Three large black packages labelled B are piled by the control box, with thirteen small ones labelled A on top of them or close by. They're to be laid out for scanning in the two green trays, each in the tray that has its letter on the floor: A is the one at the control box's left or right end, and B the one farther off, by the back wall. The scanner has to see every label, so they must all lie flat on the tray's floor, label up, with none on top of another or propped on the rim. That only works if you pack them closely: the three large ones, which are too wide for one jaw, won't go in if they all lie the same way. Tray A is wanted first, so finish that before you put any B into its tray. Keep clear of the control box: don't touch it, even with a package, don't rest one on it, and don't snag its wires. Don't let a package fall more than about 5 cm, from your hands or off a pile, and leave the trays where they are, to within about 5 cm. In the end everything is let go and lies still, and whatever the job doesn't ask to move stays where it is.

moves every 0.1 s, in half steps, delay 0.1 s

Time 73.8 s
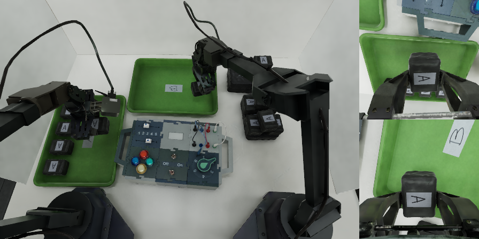C563 R524669368500600499476501597053 L433653319500600505505504400052

R405512488502488501490 L425556387492506499490
R408512489504490501490 L432556391490506499490
R420518491504494501490 L443560404490504499490
R431522493 L453566411491502497490
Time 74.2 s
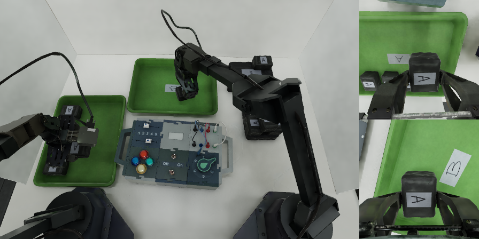C563 R509673366500600499471501596053 L418660303499600505499505400052

R446526496 L468574429491500497490
R457526496 L479580440489498494490
R470524500 L496580456489500494490
R477522500 L506578466489500494490
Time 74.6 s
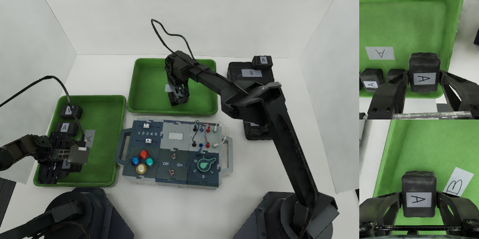C563 R503680365501600498470502595053 L411670294498600506499506400052

R482514502 L514570473489500494490
R482508502 L514562473489500494490
R482500502 L516552472487500493490
R483496500 L517544470487500493490
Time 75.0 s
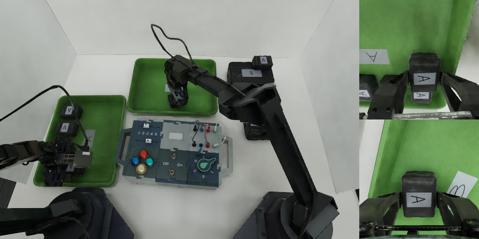C563 R502684365501600499470501595053 L410678295497600506499506400052

R484496498 L517532470487500493490
R486496497 L517524470487500493490
R486496497 L517520470487500493490
R486496497 L517518470487500493490
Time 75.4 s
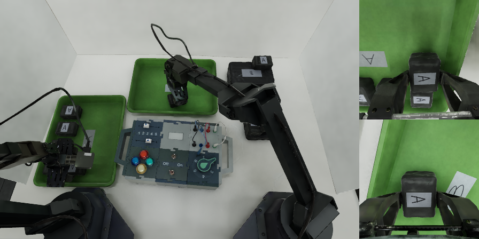C563 R502684365500600499470501595053 L410681295497600506499506400052

R488496498 L517518470489500494490
R488496498 L516518472489500494490
R490496499 L514512477491502495490
R496496501 L510508484495502496490
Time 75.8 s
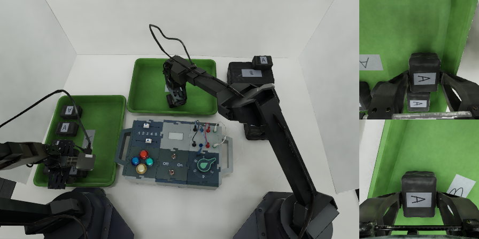C563 R501684365500600500469501595053 L411682292499600503499503400052

R499496502 L505504491
R501496504 L504502495
R501496504
R503498503
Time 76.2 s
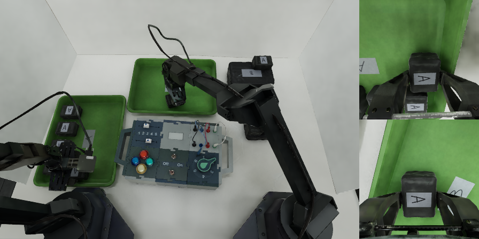C563 R500684365500600500469500595053 L412683291500600501499501400052

R504498501
R504498501
hold
hold
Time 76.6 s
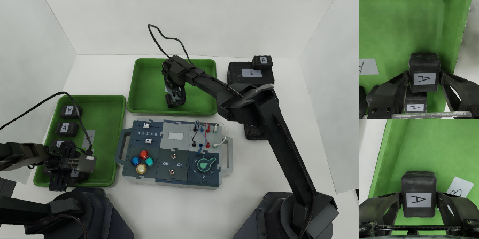C563 R500684365500600500469500595053 L412683291500600501499501400052

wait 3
R502500501498500499514 L497500501500500500514
R502498501500500500505 L497500501500500500506
hold
hold
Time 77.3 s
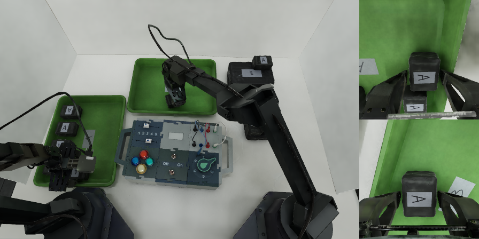C563 R500684365500600499469501595059 L412683291500600501499501400059

hold
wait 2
R502478501 L500478500
R501456503 L500458500
R524434510 L512432519
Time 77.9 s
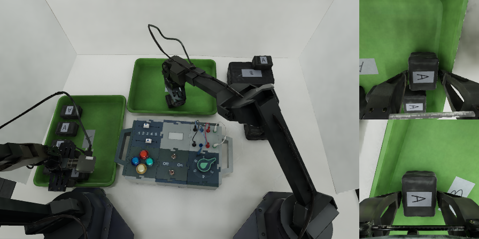C563 R500682365500600499469501595057 L412680290501600500499500400058

R546422520500502500500 L525416538503498499500
R589428536502506501509 L554420576505496491509
R622442545502510501509 L576430603507494486509
R643454552502516501505 L594444624510490478505
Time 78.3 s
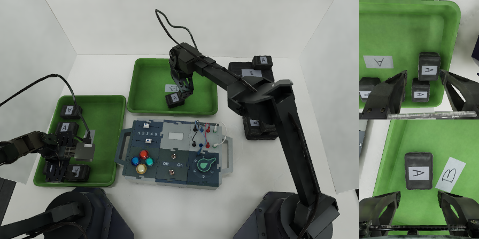C563 R510671368500600499471500596063 L418669297504600501502501400063

R648462554502518501500 L602452631510490472500
R645464551502520501500 L607460631510486465500
R642464550503520499500 L609460631511482463500
R640464549503520499500 L614460629511482462500
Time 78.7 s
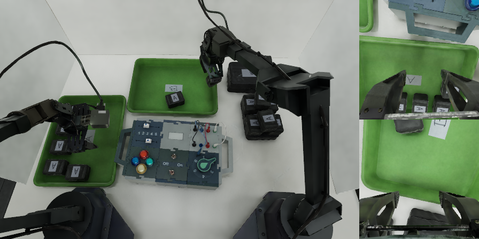C563 R539664379500600501485499599065 L437661321524597508512505401066

R640464549502518501500 L619460626509482461500
R642460554504518501500 L625460622510482459500
R645458557506520502500 L628460619508482458500
R641462556504518499500 L634460613508484460500
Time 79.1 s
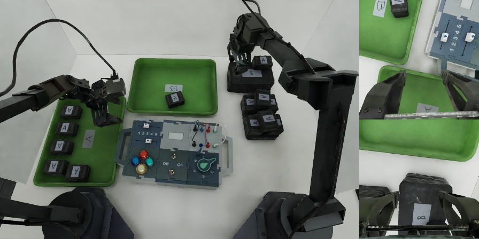C563 R561659385499600501496499600065 L455657339542590514522505403066

R636470552502514501500 L639460606506486464500
R616486543500508500500 L638462589507488468500
R596494536 L633466574505490472500
R557514524 L615468559507494481500
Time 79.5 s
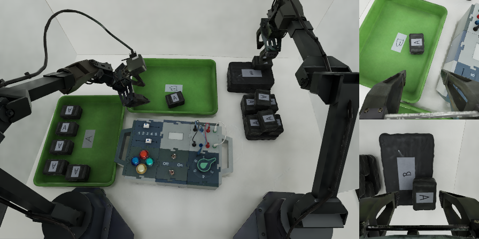C563 R587652394500600504505496600065 L480653356559578520532500405066

R531530515 L599468550505496487500
R507528509 L576470537505498491500
R501520504 L560472529506500496500
R499512504 L538474520505500498500
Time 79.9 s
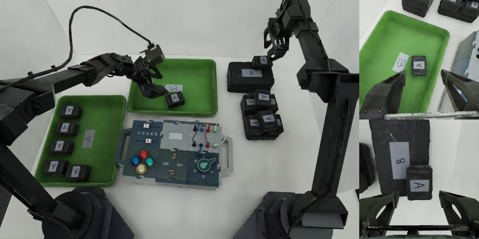C563 R591655396499600503505497600065 L492652361563575520533498406066

R499512504 L523476512507500498500
R499510502 L514476509507500498500
R499510502 L511476510507500498500
R499508504 L513478507505500498500
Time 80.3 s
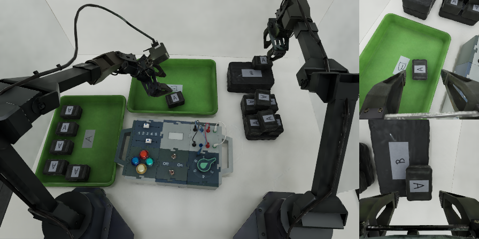C563 R591655396499600503505497600065 L494652362562575521534498406066

R499504502 L512476508505500498500
L511478506
L507482505
L503486503
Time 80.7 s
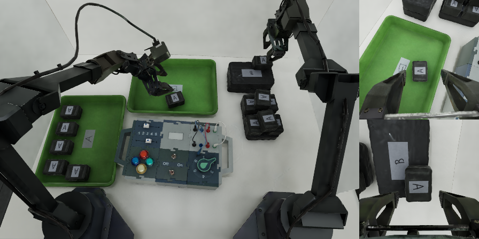C563 R591656396499600503505497600065 L495651363563575521533499406066

L501486504
L501490503
L499494502
hold
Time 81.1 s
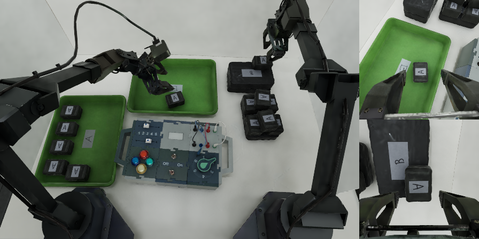C563 R591656396499600503504497600065 L495649363563574522533500406066

hold
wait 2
R500506500 L501514498497502509500
R501512498 L501526498493500521500
R499516497 L509546499488502540500
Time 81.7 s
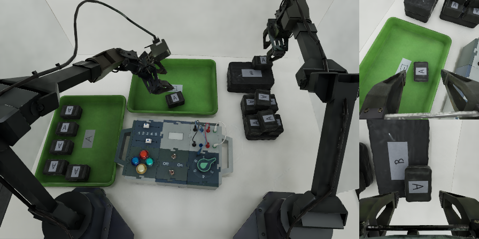C563 R591656396499600504504496600065 L495649363561576522534500406066

R499520497 L511570498481504555500
R499518497 L511580498481508561500
R499520497 L509582499480510563500
R499522497 L504576501481508559500
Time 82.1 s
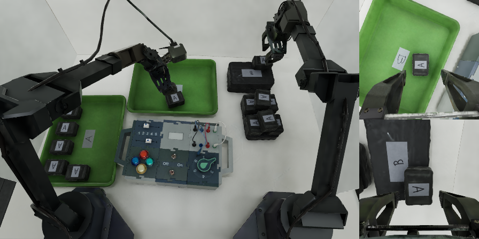C563 R591659396499600504504496600065 L498659364532594512535500406066

R501524498 L499572502483506555500
R501524498 L497568501486506546500
R501526496 L496570499487504538500
R501524496 L496570499492502523500
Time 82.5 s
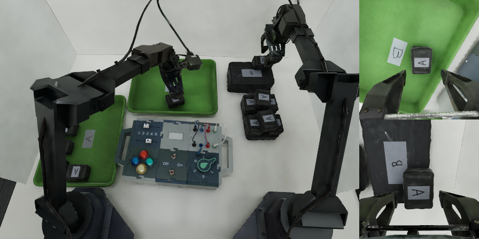C563 R591662396499600504504496600065 L498668364507600503533501406066

R501520498 L496570499496502511500
R501518498 L496562501
R501518498 L497556501
R501516498 L497546501
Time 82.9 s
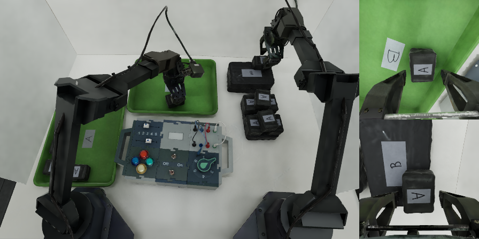C563 R591665396499600504504496600065 L498677364501600501533500405066

R503516499 L499538502
R503512499 L497526501
R503508499 L498520499
R502504501 L496516499
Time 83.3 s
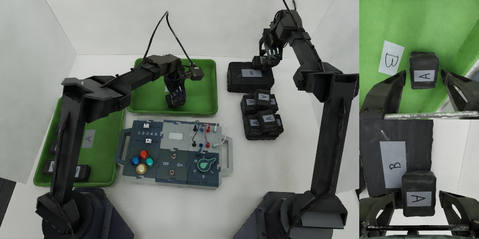C563 R591666396499600504504496600065 L499681365501600501533500405066

R503504499 L496514499
L496514499
L496514499
L496510499
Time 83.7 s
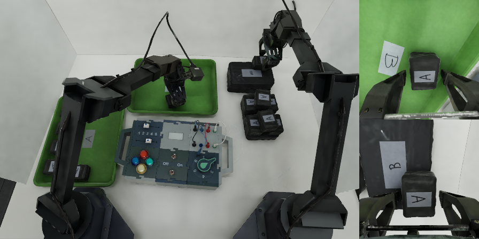C563 R591667396499600504504496600065 L498682364501600501532500405066

L498506499
hold
hold
hold
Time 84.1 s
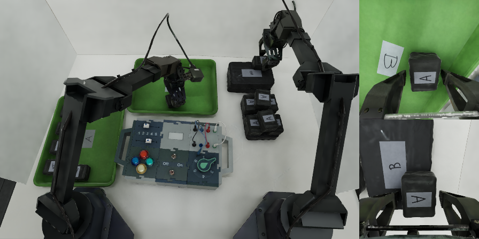C563 R591667396499600504504496600065 L498683364500600500532500405066

hold
hold
R500500500498502499469 L500498500500500500469
R500500500498502499469 L500498500500500500469
R501498503500500500482 L500500500500500500482
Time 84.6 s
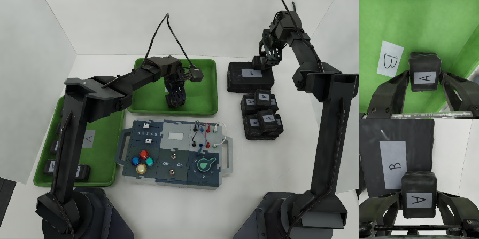C563 R591667396499600503504497600053 L498683364500600500532500405053

R501498503502500501483 L500500500500500500484
R501496503502502501483 L500498500500500500484
L500500500500500500484
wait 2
R498482499 L500482500
R500464500 L500464500
R480446495501498498490 L477430492
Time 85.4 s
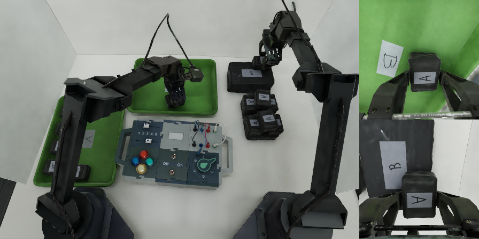C563 R591667396499600502505498600053 L498683364499600499532499405052

R463432491 L458398487503502497490
R422440481504494499490 L416386475505506498490
R380462466504488499490 L379394464503508497490
R348488457503480499490 L360408453503508499490
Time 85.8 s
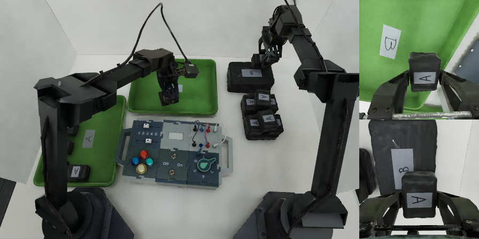C563 R583661392500600501504499600053 L487667359500600500527500404052

R335502451503478499490 L357414443503510499490
R338508447502476501490 L365422431503512499490
R343510447500476500490 L369428426501514498490
R349508447500476500490 L372454419500514500490
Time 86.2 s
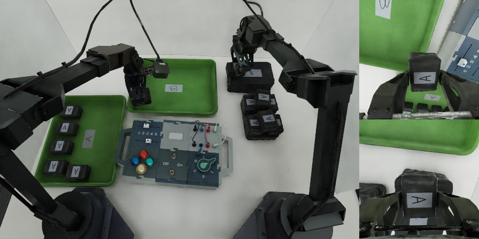C563 R558664385500600500493500600053 L466655350500600501520501402052

R351508448502476501490 L372478411500514500490
R357508450502476501490 L374510405500516500490
R363508450500478500490 L378532402498516499490
R375512452500482500490 L385546400498512499490
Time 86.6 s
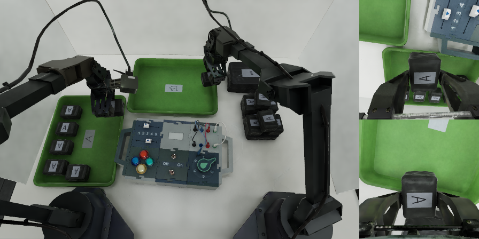C563 R534667377499600500480500598053 L444652335500600502509502400052

R382520456498484499490 L392548403498510499490
R392522462498486499490 L403548409498508499490
R400524465500488500490 L412548412496506499490
R412528467500492500490 L424552420
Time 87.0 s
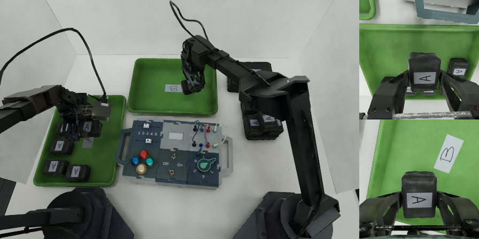C563 R513670370500600500472500596053 L423660319500600502499502400052

R421534470500494500490 L435556426496502499490
R440540477 L451564440
R453544483 L464572451
R470542489 L483574464494498498490
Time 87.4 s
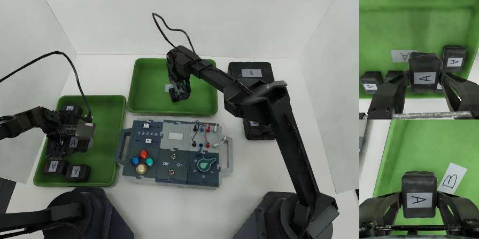C563 R503676366500600499470501595053 L413667311499600503497503400052

R481540493 L495572473494498498490
R485530495 L503564480495498496490
R487524495 L503558480493498495490
R489512496 L504546478492498497490
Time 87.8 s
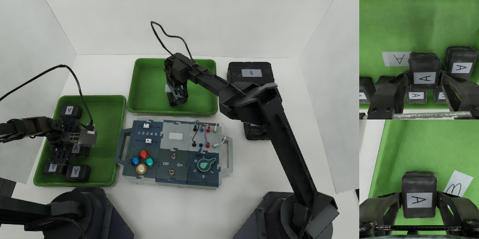C563 R502683366500600499470501595053 L411678310499600504498504400052

R489506496 L504536478492498497490
R489502496 L506524477492498497490
R489502494 L505516479492498497490
R489500494 L505512479492498497490
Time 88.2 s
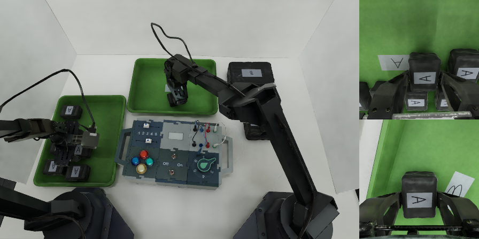C563 R502683366500600499470501595053 L411681310499600504498504400052

R489500494 L506512477492498497490
R493502495 L506512477492498497490
R494500498 L505512479494498498490
L503510484
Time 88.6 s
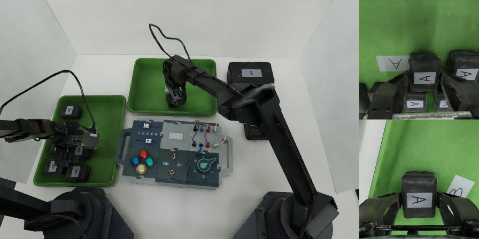C563 R500683365500600499469501595053 L412682309500600503498503400052

L502506488
L500502494
L499502496
hold
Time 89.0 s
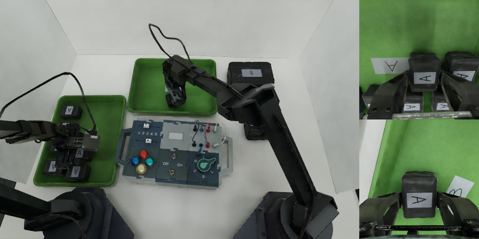C563 R500683365500600500469500595053 L412683308500600501499501400052

hold
hold
R500500500500500500514 L500500500500500500514
R502500501500500500505 L500500500500500500506
hold
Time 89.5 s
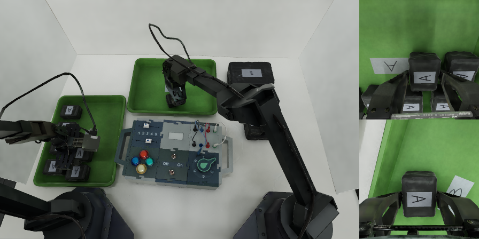C563 R500683365500600500469500595057 L412683307500600501499501400057

hold
hold
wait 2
R500480500 L500478500
R502458501 L502456501
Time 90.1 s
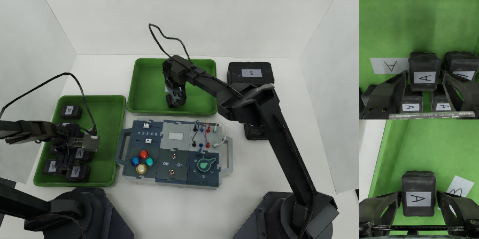C563 R500683365500600499469501595057 L412683307500600501499501400058

R526430499500496500500 L518428521501500498500
R545404499504492501500 L535416540501500496500
R593408495503476503509 L573420575503504486509
R633426489501464503509 L600432601504504478509
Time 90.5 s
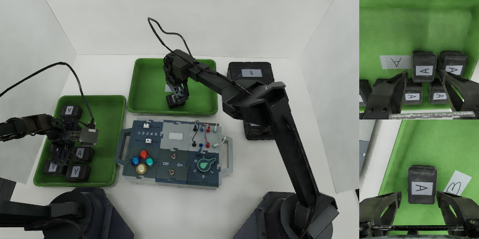C563 R504674363500600499463501593059 L416673310503600499500499400060

R661444489500452500505 L619444614504502470505
R670452486500446500500 L627454616502502463500
R666458480500438500500 L632460614502502458500
R662458479499434502500 L634458615503502456500
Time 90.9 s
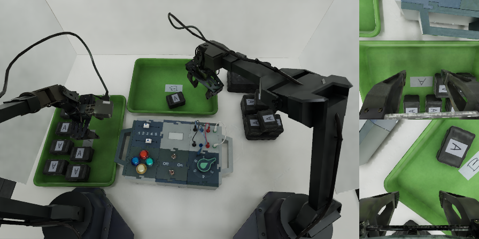C563 R533664360500600499430501572065 L438663329524597499500499400066

R661460476499434502500 L639456610503502455500
R662462474499436502500 L644454608503502455500
R660464473499446502500 L648452603503502455500
R656466472499452502500 L650452597504502457500
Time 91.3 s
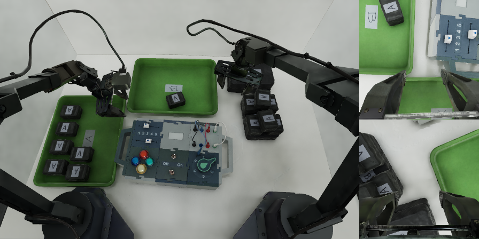C563 R556658357500600499408500540065 L458659345546589499501498400066

R634474475499468502500 L644452584504504463500
R614482478500482500500 L637454574505502468500
R572504481499494502500 L621456559506502477500
R541520487 L604460549506502483500
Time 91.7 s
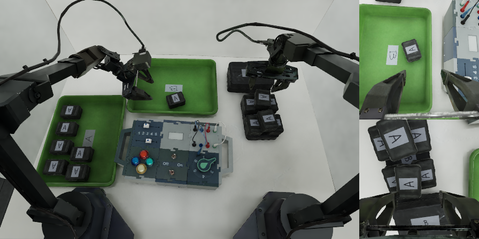C563 R578653355500600500402500520065 L481654358563578498500498400066

R520520490 L578464538506502489500
R511514493 L562466530506502494500
R507512492 L540468520506502496500
R507510492 L525472513506502496500
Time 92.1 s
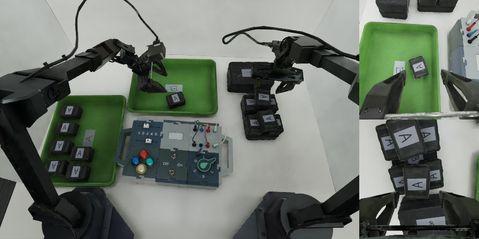C563 R581655354500600501402499519065 L492652363566575498500498400066

R507510492 L516476510505502498500
R507510492 L514476509507502498500
R506508494 L514474509508502496500
R506508496 L514474507508502496500
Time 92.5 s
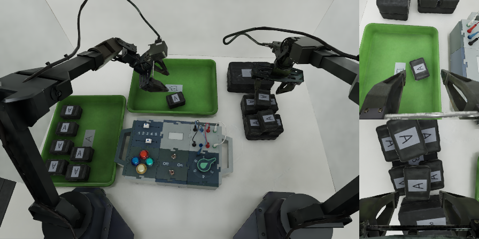C563 R581655354499600501402499520065 L493652364566575498500497400066

R501504496 L511478506505502498500
L507482505
L503484503
L501488503
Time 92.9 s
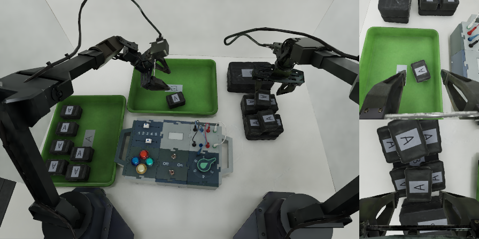C563 R582656353499600500402499520065 L495650364567574499499499400066

L500490500
L500494500
L500494500
hold
